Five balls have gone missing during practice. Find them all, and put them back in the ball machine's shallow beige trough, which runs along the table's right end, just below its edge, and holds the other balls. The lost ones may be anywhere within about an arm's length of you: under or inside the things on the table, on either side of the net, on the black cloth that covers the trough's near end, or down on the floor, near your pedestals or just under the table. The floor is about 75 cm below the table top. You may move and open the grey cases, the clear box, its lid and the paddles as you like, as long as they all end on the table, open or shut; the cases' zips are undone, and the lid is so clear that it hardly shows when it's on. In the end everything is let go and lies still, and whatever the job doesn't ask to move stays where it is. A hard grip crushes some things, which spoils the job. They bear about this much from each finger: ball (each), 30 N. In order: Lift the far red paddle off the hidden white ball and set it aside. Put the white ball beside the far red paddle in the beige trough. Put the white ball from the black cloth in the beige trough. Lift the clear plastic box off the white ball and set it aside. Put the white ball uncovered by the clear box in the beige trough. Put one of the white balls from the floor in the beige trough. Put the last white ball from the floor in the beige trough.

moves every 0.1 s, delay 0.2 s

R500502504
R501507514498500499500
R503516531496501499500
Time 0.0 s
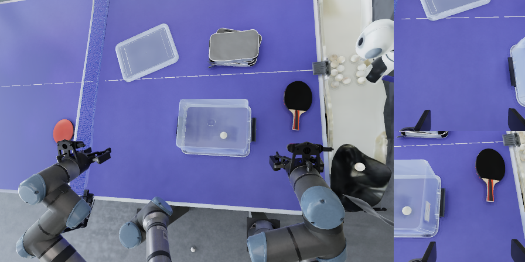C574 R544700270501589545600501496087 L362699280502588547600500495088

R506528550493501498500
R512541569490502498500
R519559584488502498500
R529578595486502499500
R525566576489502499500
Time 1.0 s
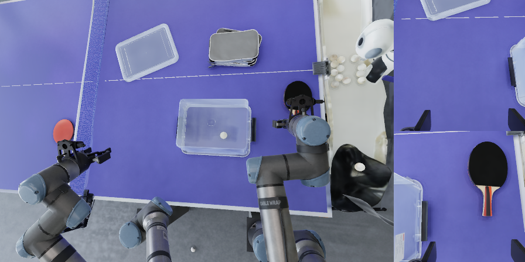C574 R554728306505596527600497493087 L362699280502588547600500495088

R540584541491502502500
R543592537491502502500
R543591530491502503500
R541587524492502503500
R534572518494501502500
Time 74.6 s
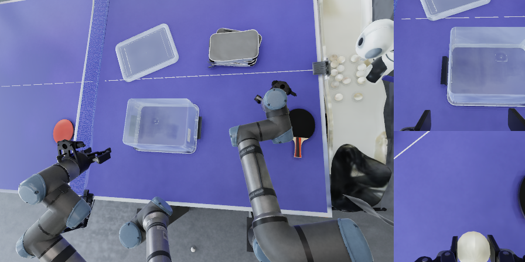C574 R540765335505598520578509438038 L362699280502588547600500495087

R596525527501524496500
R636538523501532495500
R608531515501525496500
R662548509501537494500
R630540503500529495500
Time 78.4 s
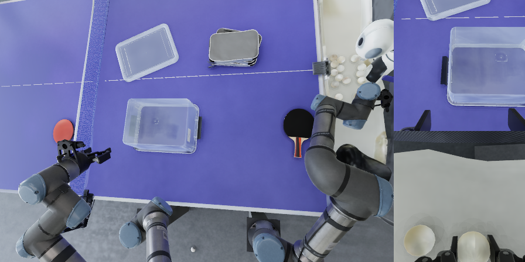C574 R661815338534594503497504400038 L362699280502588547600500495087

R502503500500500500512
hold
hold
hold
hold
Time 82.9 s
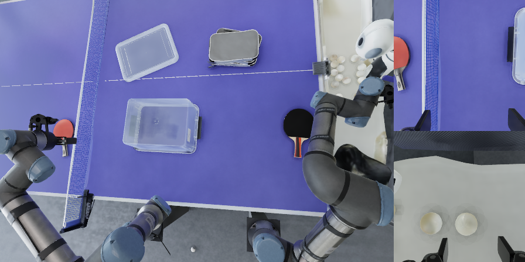C574 R655799338534594503497504400062 L306707291481597511598520498087

L436520508487499505500
L460513505492500503500
L479507503496500502500
L489503501
L495501501
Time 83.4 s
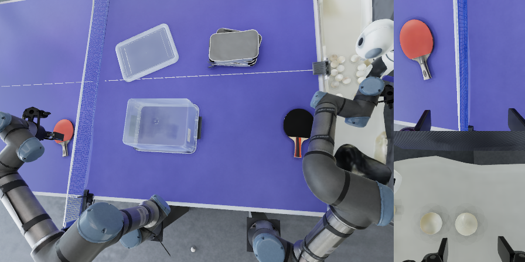C574 R655799338534594503497504400062 L286714294475597497597525496087

L497500500
hold
hold
hold
hold
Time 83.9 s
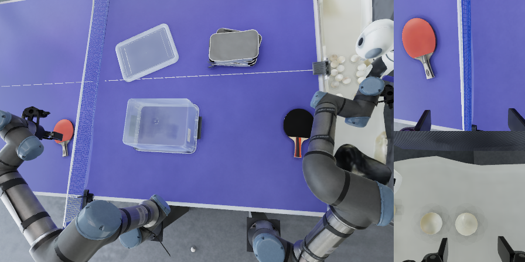C574 R656799338534594503497504400062 L284714294474596496596526495087

hold
R491498503
R467493509500495501500
R428485518500490502500
R382476524499483504500
R395478520499485504500
R360473517498479505500
R393480510499484504500
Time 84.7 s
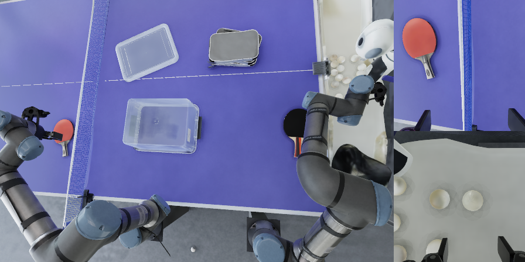C574 R641796341532595505503504400062 L284714294474596496596526495087

R355475501498478505500
R387481497498483504500
R347476484497476505500
R381481484498481504500
R345478463496474506500
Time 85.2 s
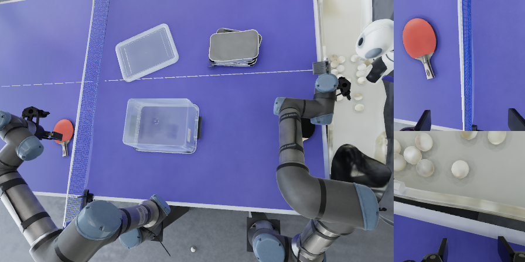C574 R599788344526596509525503403062 L284714294474596496596526495087

R381484467497480504500
R350483443496473506500
R387488452496479504500
R363489425495473505500
R397493439496479504500
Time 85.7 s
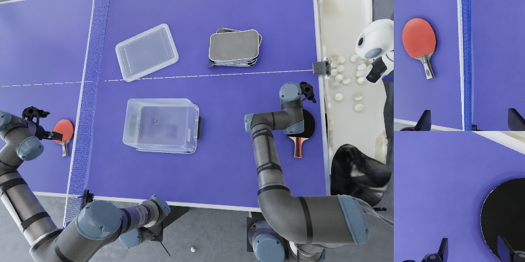C574 R562782336519598512545502411062 L284714294474596496596526495087

R381495411494473505500
R412497429496479503500
R402501403494474504500
R429502424496480503500
R424506402494476503500
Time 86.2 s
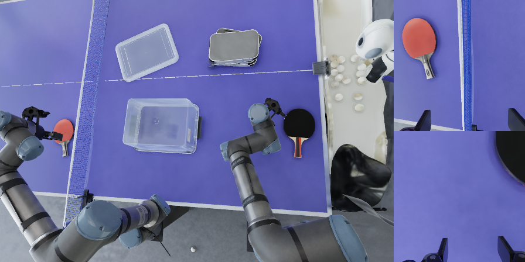C574 R527780315511599511565501424062 L284714294474596496596526495087

R428510388493473503500
R445510408495478503500
R452513402494477502500
R463516407494478502500
R471516414495479502500
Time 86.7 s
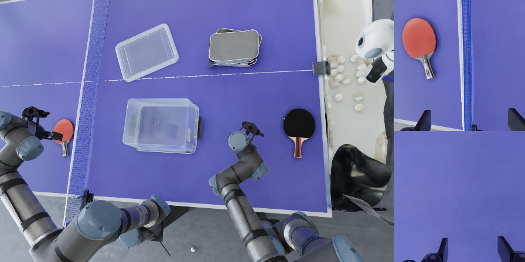C574 R504781287506600507582500443062 L284714294474596496596526495087

R480515430496483501500
R489511453497489501500
R494507472498493500500
R497504486499497500500
R499502493
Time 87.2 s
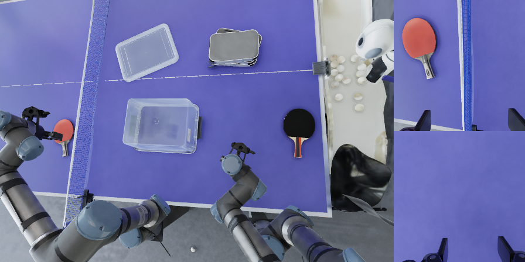C574 R496785264503600504591499459062 L284714294474596496596526495087

R500501496
R500501498
hold
hold
hold
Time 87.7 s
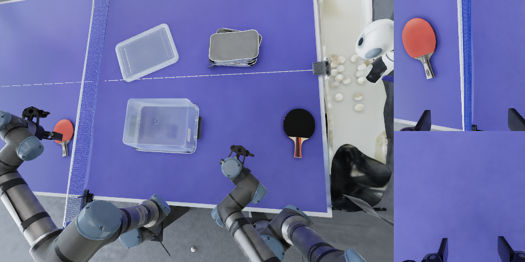C574 R495785261503600503592499461062 L284714294474596496596526495087

hold
R497501498500498500500
R487502491499494500500
R472504480499488500500
R456506466498481500500
R442509451497474499500
R432510435497467499500
R429512421496462498500
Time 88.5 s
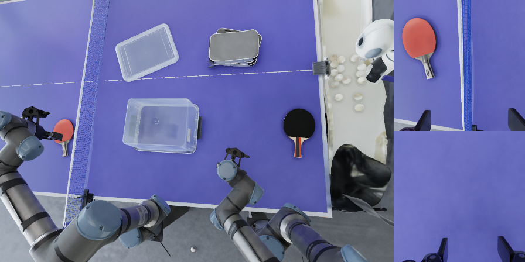C574 R489787257503600502595498469062 L284714294474596496596526495087

R430513409496458498500
R437514400496456498500
R446514396496455497500
R457513397496457497500
R468512403497460497500
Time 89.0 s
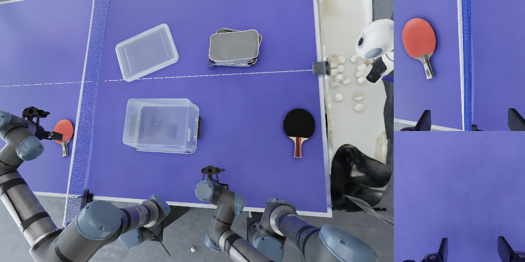C574 R468790233504600500600496508062 L284714294474596496596526495087

R479511413497464497500
R487509428498470498500
R493507447499478498500
R497504466499485499500
R498502480500492499500
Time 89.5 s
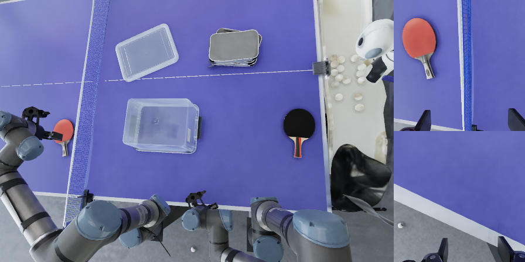C574 R458794206508600499588494547062 L284714294474596496596526495087

R499501490500496500500
R499500495
R500500498
hold
hold
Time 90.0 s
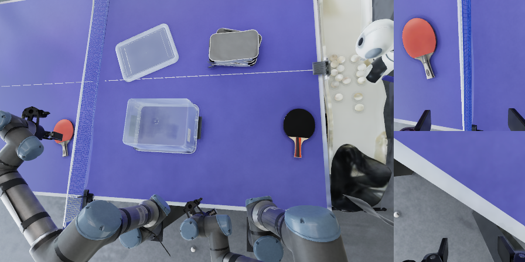C574 R458795199509600499583493555062 L284714294474596496596526495087

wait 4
R499501499
R498504495502501498500
R496509488504502496500
R494515480508503493500
R492521472512505491500
R491526465516506491500
